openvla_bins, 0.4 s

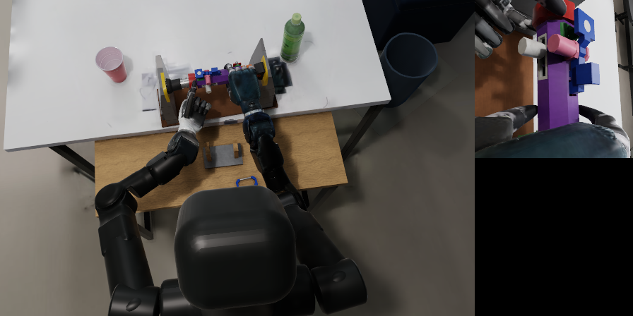R -31 -239 1164, -56 -31 77, -11 -89 -44, 41, tips -20 93 157, -25 154 173, -25 101 110, -42 106 103, -57 111 98. L -128 -224 1158, 21 -95 -25, -18 -29 94, 49, tips 7 87 166, 3 146 183, 26 102 112, 42 102 104, 58 110 101. Camera 1219, -1 -33 -95

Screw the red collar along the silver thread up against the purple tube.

128 128 128 128 128 128 0 128 128 128 128 128 128 128 128 128 128 128 128 128 128 128 128 128 129 213 112 135 119 128 128 128 128 128 128 128 128 128 128 128 128 128 128 128
